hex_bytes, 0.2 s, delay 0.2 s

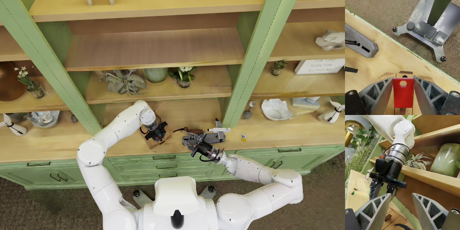R 44 1028 516, -86 -24 46, 52 -46 73, 38. L -98 1111 554, 23 97 -1, -80 19 -57, 30. Camera 1265, -2 84 54, 100 2 0

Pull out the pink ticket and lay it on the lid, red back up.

8097FE80F8087FC7FE9017DB7F88847A87B781EFFF
